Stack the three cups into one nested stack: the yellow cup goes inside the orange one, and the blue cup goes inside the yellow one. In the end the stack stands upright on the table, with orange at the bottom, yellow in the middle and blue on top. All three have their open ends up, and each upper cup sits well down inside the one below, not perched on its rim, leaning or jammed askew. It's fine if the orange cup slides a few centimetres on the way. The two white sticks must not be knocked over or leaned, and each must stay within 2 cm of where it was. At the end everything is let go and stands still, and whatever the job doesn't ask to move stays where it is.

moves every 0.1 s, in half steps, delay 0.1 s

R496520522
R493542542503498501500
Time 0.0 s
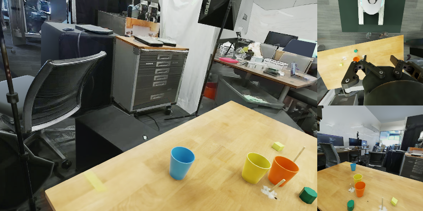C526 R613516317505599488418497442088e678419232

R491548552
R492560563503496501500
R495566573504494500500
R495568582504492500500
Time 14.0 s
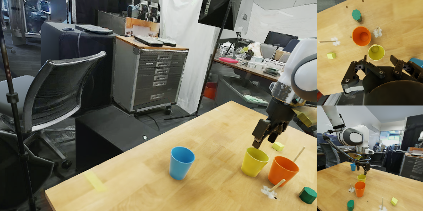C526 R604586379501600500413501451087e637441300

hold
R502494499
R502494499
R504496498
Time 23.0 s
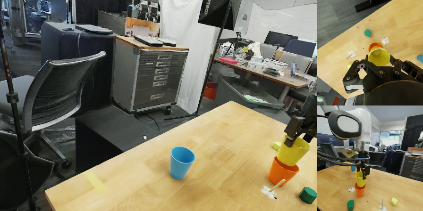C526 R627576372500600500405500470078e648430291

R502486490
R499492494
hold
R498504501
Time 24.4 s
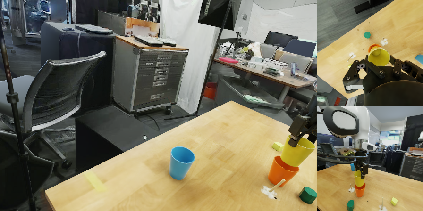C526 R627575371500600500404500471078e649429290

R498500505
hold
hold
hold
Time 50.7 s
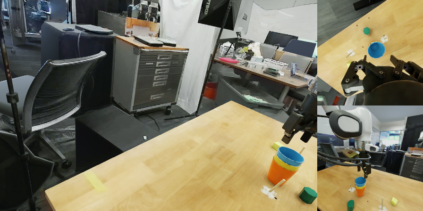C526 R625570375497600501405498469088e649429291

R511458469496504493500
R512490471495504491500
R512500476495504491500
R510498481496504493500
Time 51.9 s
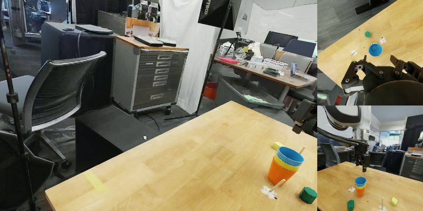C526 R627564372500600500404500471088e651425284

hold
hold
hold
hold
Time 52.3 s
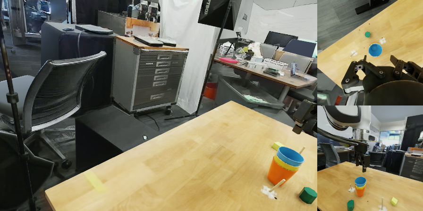C526 R627564371500600500404500471088e652425284

hold
hold
hold
hold
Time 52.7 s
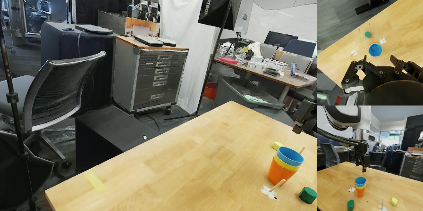C526 R627564371500600500404500471088e652425284

hold
hold
hold
hold
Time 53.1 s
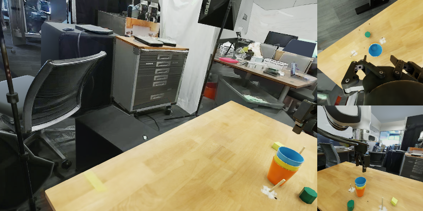C526 R627564371500600500404500471088e652425284

done
